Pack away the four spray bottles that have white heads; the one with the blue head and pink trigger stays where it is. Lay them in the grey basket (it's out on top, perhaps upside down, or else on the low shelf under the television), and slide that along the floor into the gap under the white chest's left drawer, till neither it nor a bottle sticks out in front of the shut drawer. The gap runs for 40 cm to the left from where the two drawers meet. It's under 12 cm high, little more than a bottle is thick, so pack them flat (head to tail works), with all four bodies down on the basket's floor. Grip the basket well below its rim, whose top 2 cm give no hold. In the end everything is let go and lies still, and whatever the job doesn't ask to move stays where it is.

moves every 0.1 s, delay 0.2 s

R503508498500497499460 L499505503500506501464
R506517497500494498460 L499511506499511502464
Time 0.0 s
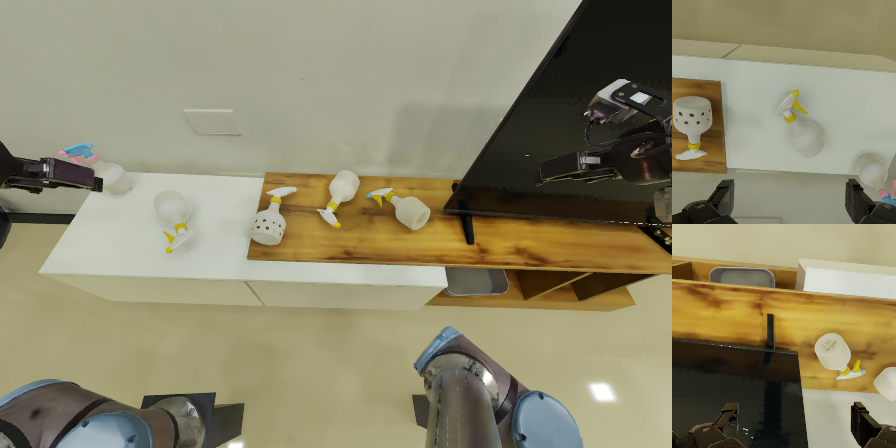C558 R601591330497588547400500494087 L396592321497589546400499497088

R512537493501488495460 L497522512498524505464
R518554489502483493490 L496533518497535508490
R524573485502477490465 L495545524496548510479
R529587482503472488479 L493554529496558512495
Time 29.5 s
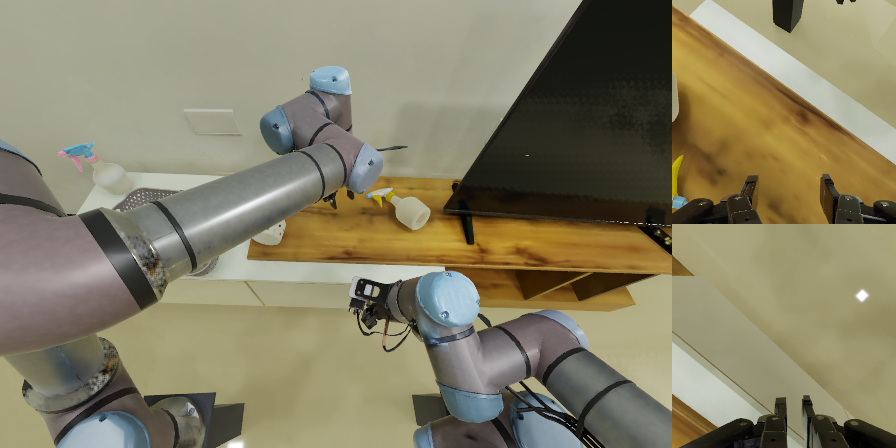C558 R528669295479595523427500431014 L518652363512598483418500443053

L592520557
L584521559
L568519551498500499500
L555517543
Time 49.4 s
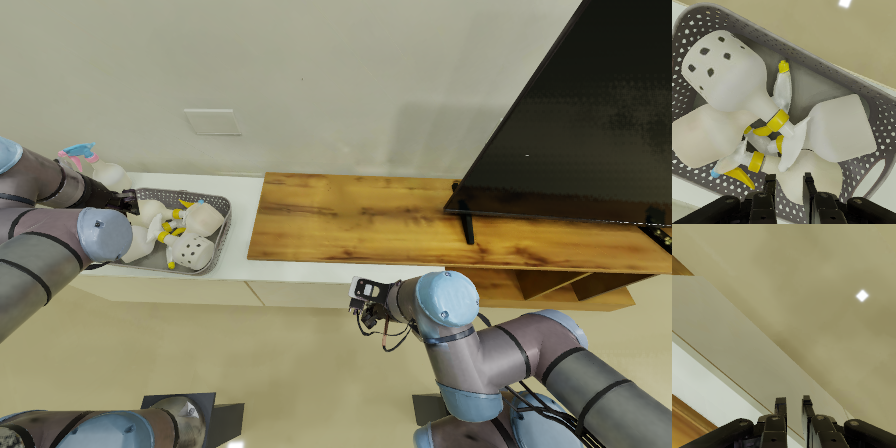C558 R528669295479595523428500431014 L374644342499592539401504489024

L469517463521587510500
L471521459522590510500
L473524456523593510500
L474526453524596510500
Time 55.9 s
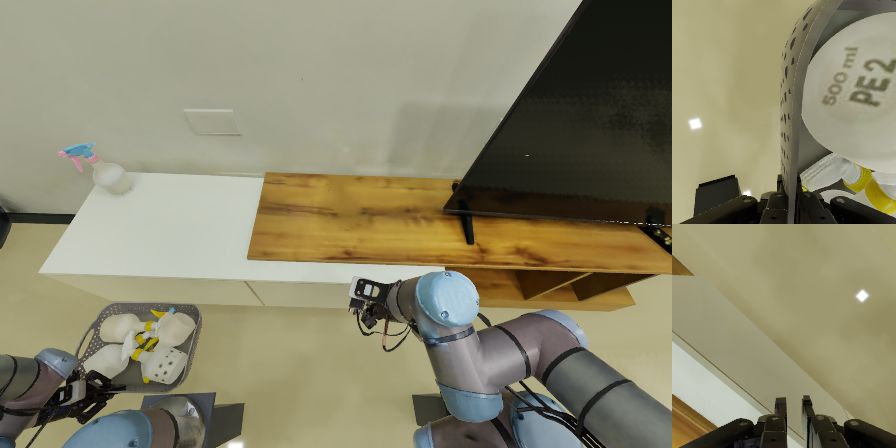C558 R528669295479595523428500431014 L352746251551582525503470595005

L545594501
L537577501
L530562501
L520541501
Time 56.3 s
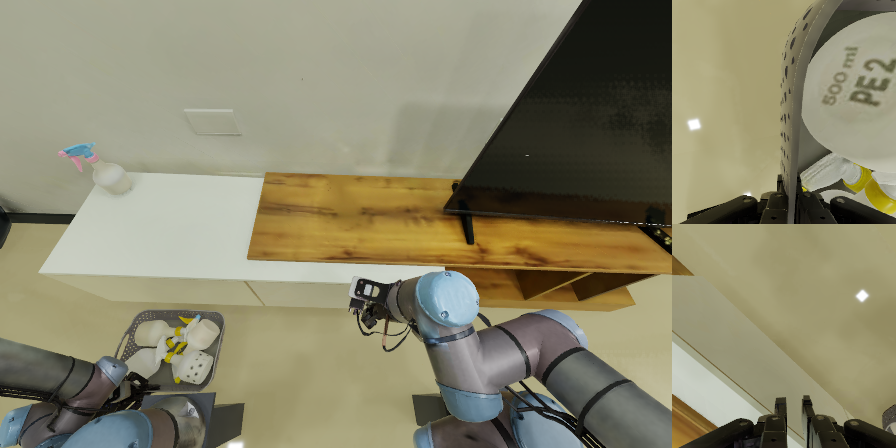C558 R528669295479595523428500431014 L363770251551582525503470595005

L512525501
L506513501
L503506501
L501502501
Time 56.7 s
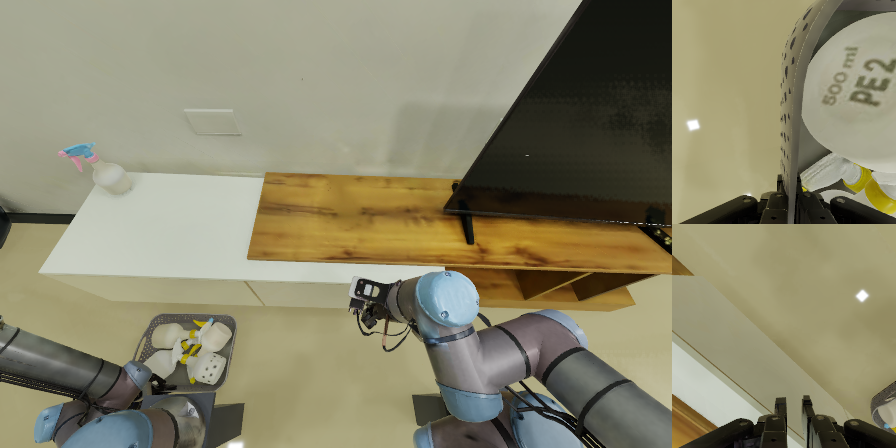C558 R528669295479595523428500431014 L368780251551582525503470595005

hold
L499498500
L499498500
L499498500
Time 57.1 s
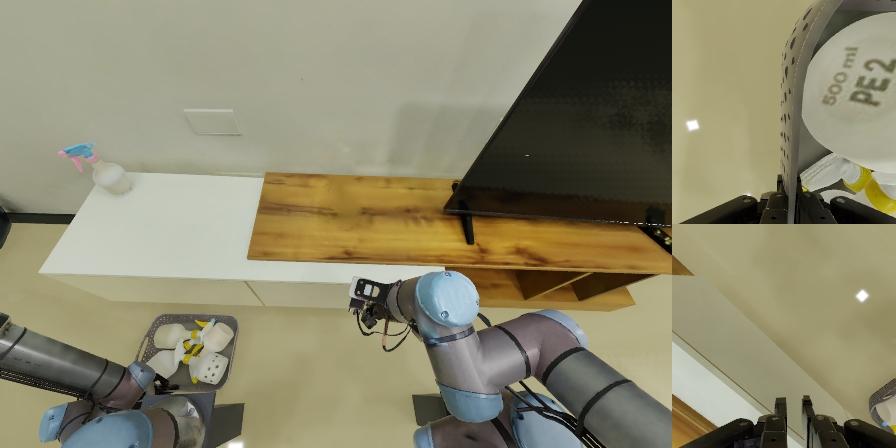C558 R528669295479595523428500431014 L369781251551582525502469595005

L499498500
L499498500
hold
hold
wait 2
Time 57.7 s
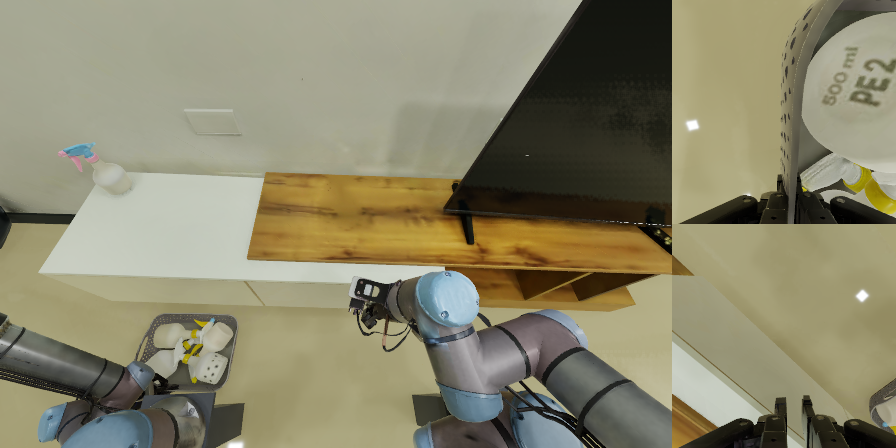C558 R528669295479595523428500431014 L368780251551582525503469595005

hold
R492506499500499501486 L504507503
R485512499501499502486 L508512507
R468526497502499503486 L516517517
R453539495503498504490 L522519527
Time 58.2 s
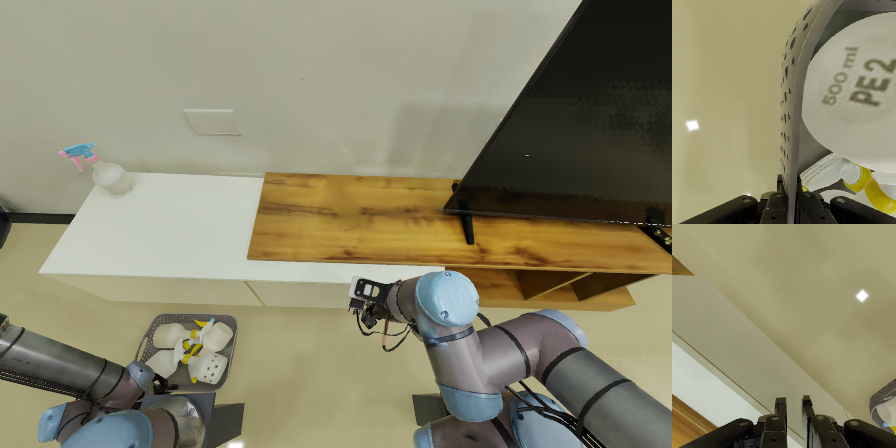C558 R527670295479595523428500431014 L369781251551582525502470595005

R438551494505498505500 L528515537500502500496
R428560492505497506500 L533510544
R421566490506497506500 L535506550500503500496
R417570489506497507500 L536503553500504500496
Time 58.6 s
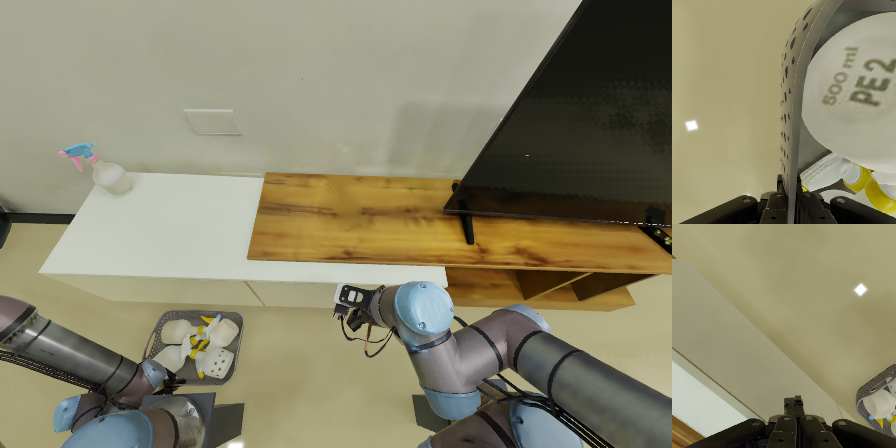C558 R513681295474593525429500430000 L375785260551583525503470595005

R414572489506497507500 L533502556500504500496
R413573489507497507500 L529501558500504500496
R413574489507497507500 L523501561
R413574489507497507500 L518501563
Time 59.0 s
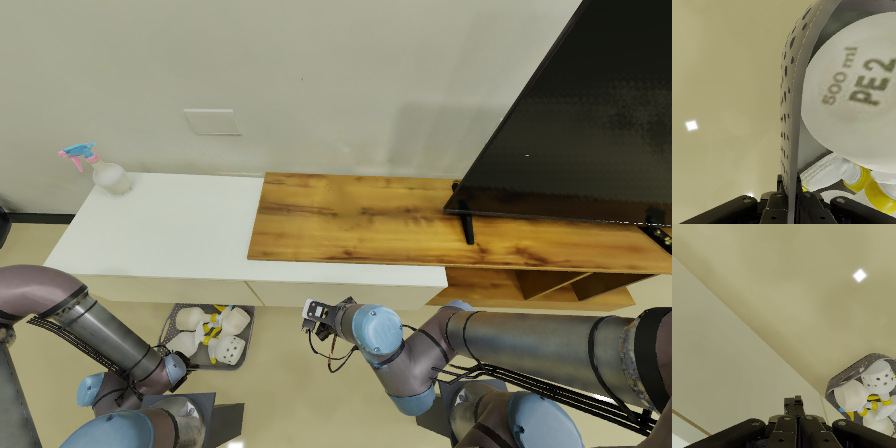C558 R495696293469591529431499428000 L382785271551583523506470595005

R414574489506497508500 L514501563
R414574489506497508500 L511501564
R414574489506497508500 L507500558500501500496
R414574489506497507500 L506500550
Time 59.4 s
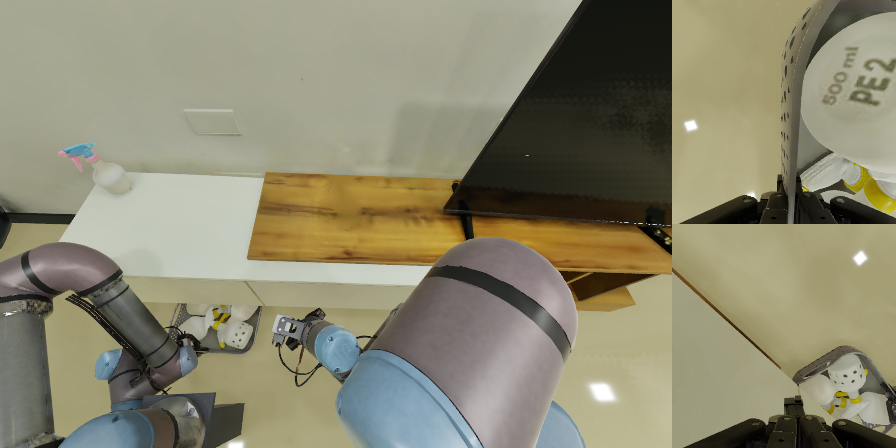C558 R474713291463587533433499426000 L386786286552583522508470595005

R413574489506497507500 L504500535
R413574489506497507500 L503499523
R413573489507497507500 L502499514500501500522
R414573489507497507500 L501500508500501500522
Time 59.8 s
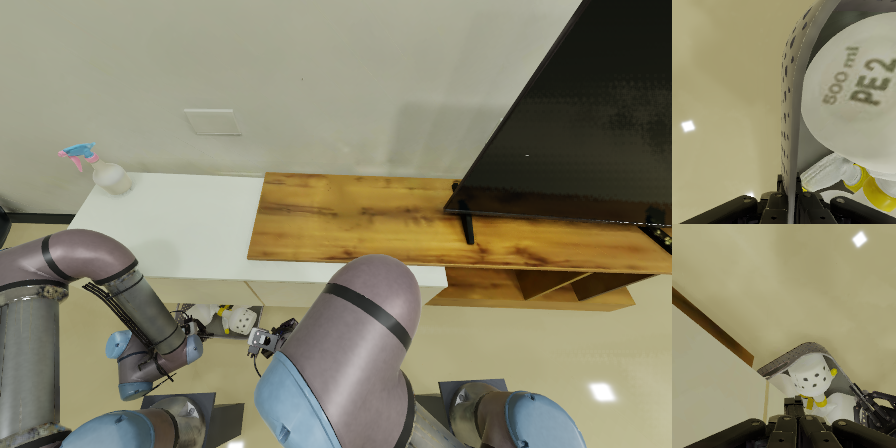C558 R453731289457583536435499424000 L387786296552583522508470595005

R414573490507497507500 L495492503500501500522
R414573490506497507500 L490484499501500500522
R414573490506497507500 L479469493501500500510
R414573490506497507500 L470457488
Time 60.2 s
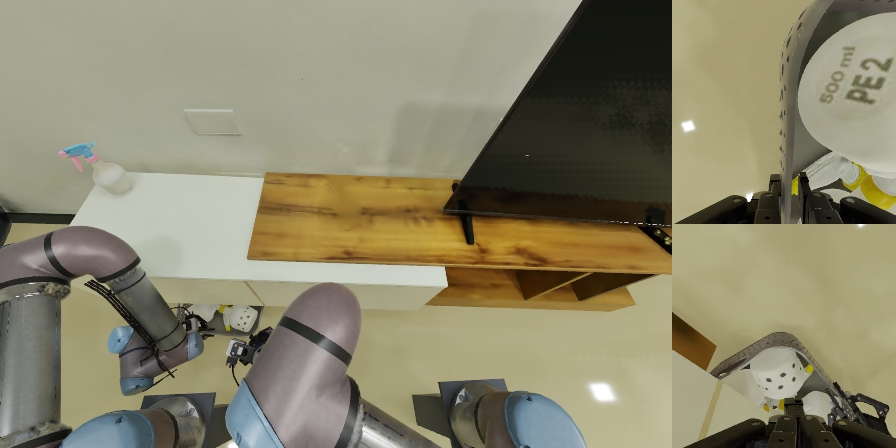C558 R432748286451578540436500423000 L386785298552583521509470595027

R415574491506497507500 L461448483500500500534
R416575493506498507500 L455442479500500500534
R424575498506498507500 L446437473500500500534
R431574503505499506500 L438432468500500500534
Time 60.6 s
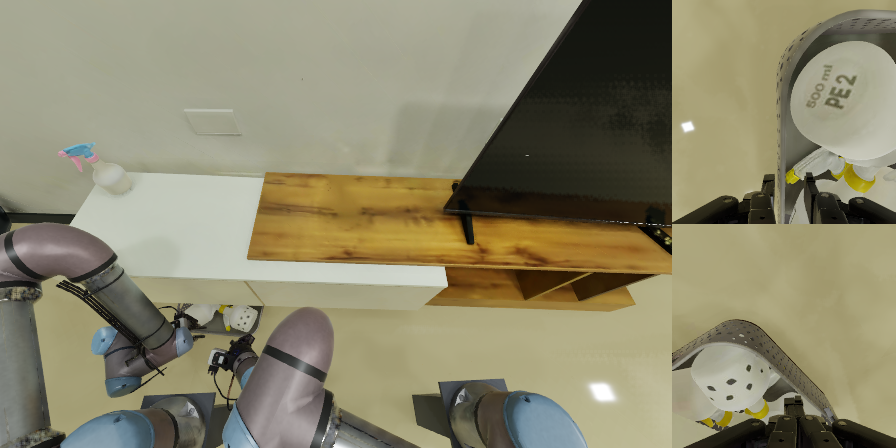C558 R411766285446573542438500421000 L379774296552583522509469595026

R446564507504499505500 L432428465500500500519
R459554509503499504500 L428426462
R474537507502500503500 L426424461
R485524504 L426423460
